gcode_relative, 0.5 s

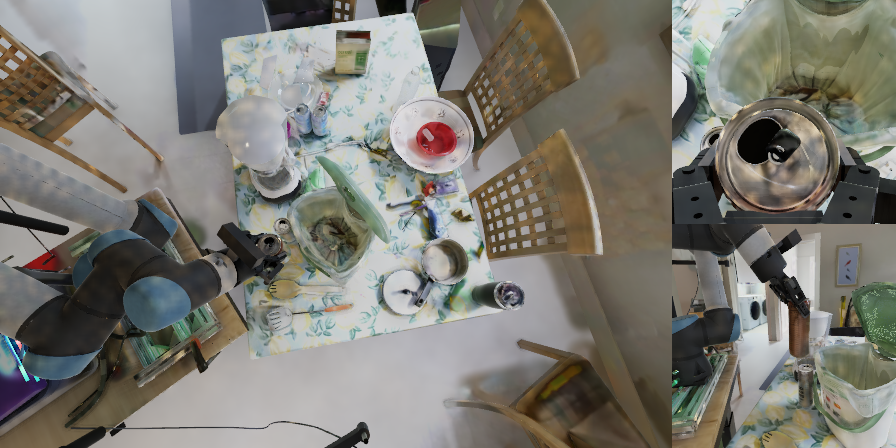R 388 -205 374, 55 11 -82, 20 -98 0, 53. Camera 449 -372 1013, 14 19 -97, 81 -58 1

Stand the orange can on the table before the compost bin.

G91 G1 X0.0 Y0.0 Z-50.2 A0.0 B0.0 C0.0 S13.2
